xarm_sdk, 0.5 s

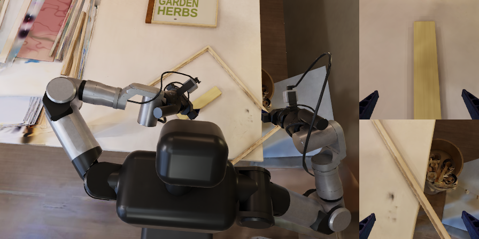R 332 -369 137, 63 13 -76, 19 -98 0, 102. L 363 -33 96, 44 -52 -73, -76 -65 0, 103. Camera -24 0 1052, 30 1 -95, 7 -100 1
right.set_servo_cartesian([331.8, -369.3, 137.0, -179.9, -40.3, 11.1])
right.set_gripper_position(842)
left.set_servo_cartesian([363.1, -32.7, 96.4, 179.9, -42.7, -49.8])
left.set_gripper_position(844)

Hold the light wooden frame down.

right.set_servo_cartesian([331.2, -369.8, 138.3, -179.9, -40.2, 10.9])
right.set_gripper_position(850)
left.set_servo_cartesian([361.1, -26.5, 106.3, 180.1, -43.0, -50.1])
left.set_gripper_position(848)
